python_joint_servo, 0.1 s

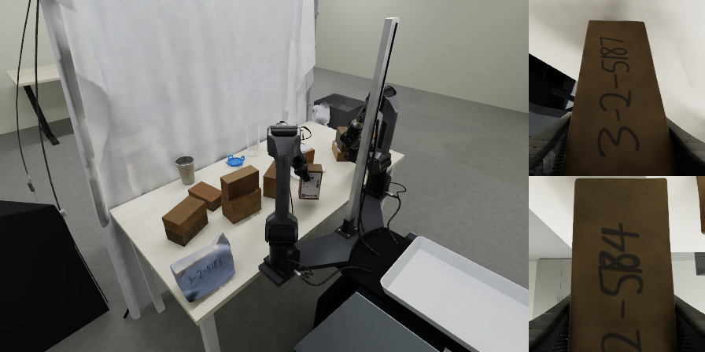R joints -5 93 -20 -82 60 -23, 168 -498 113, 0 -86 -51, 100 0 0, 54. L joints -45 110 -81 -32 67 -76, 185 -44 153, -36 -34 -87, 69 -72 0, 54. Camera -414 759 815, 60 -57 -56, -69 -73 0
right.servo_j([-0.083, 1.626, -0.342, -1.439, 1.055, -0.409])
right.gripper.move(0.054)
left.servo_j([-0.791, 1.926, -1.406, -0.562, 1.168, -1.328])
left.gripper.move(0.054)

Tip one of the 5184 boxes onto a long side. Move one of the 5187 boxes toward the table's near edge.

right.servo_j([-0.080, 1.615, -0.339, -1.432, 1.076, -0.414])
right.gripper.move(0.041)
left.servo_j([-0.789, 1.951, -1.410, -0.576, 1.151, -1.311])
left.gripper.move(0.041)
